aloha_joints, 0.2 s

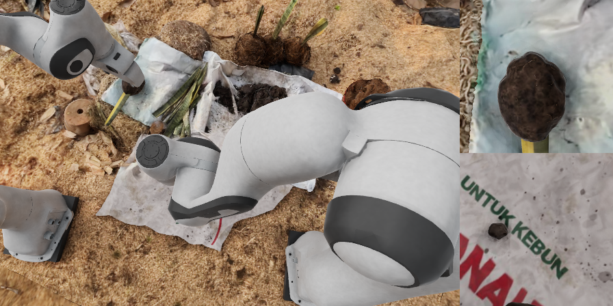R joints 21 17 46 -141 -27 150 -7, 161 6 133, 1 -2 -100, 62 78 -1, 36. L joints -12 6 -11 -142 2 147 40, 435 247 176, -1 0 -100, -34 -94 0, 78. Camera 40 -158 923, 26 4 -96, 15 -99 0
[-0.218, 0.098, -0.194, -2.477, 0.036, 2.569, 0.694, 1.00, 0.367, 0.298, 0.803, -2.464, -0.470, 2.612, -0.122, 0.46]

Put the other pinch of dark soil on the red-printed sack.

[-0.218, 0.090, -0.194, -2.482, 0.036, 2.566, 0.694, 1.00, 0.375, 0.332, 0.784, -2.447, -0.494, 2.642, -0.120, 0.44]
